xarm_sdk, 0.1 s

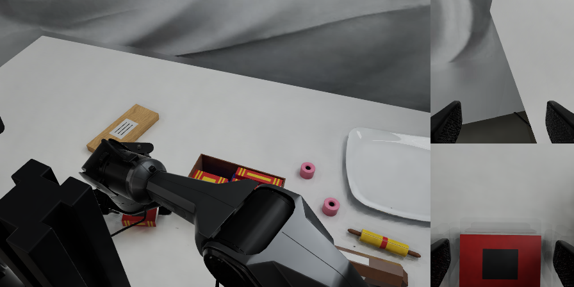R 238 182 23, 32 9 -94, 31 -95 1, 86. L 241 537 174, 71 59 -39, -28 -27 -92, 69. Camera -100 -86 616, 66 23 -72, 32 -95 0
right.set_servo_cartesian([238.5, 182.3, 23.0, 179.1, -19.5, 18.1])
right.set_gripper_position(731)
left.set_servo_cartesian([241.4, 537.2, 173.5, -112.8, -1.7, -49.8])
left.set_gripper_position(589)

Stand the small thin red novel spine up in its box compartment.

right.set_servo_cartesian([243.4, 184.0, 19.3, 179.9, -19.7, 17.7])
right.set_gripper_position(704)
left.set_servo_cartesian([241.4, 537.2, 173.5, -112.9, -1.7, -49.8])
left.set_gripper_position(592)
